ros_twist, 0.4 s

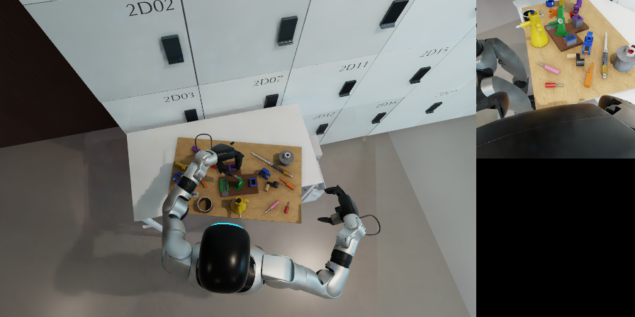R 235 -317 157, 14 81 -57, 97 -23 -8, 95, tips -32 27 135, -36 137 126, -55 42 57. L 340 11 137, -53 -49 -69, 72 -69 -7, 26, tips 26 65 128, 31 100 127, 56 43 50. Camera -14 -21 1181, 36 2 -93, 8 -100 1

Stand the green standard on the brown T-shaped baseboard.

right_twist: {linear: {x: 0.000, y: 0.000, z: 0.000}, angular: {x: 0.00, y: 0.00, z: 0.00}}
right_gripper: {position: 0.095}
right_thumb: {thumb_x: 0.000, thumb_y: 0.000, thumb_z: 0.000}
right_index: {index_x: 0.000, index_y: 0.000, index_z: 0.000}
right_middle: {middle_x: 0.000, middle_y: 0.000, middle_z: 0.000}
left_twist: {linear: {x: -0.006, y: -0.008, z: -0.042}, angular: {x: -0.31, y: 0.18, z: 0.05}}
left_gripper: {position: 0.032}
left_thumb: {thumb_x: 0.000, thumb_y: 0.000, thumb_z: 0.000}
left_index: {index_x: 0.000, index_y: 0.000, index_z: 0.000}
left_middle: {middle_x: 0.000, middle_y: 0.000, middle_z: 0.000}
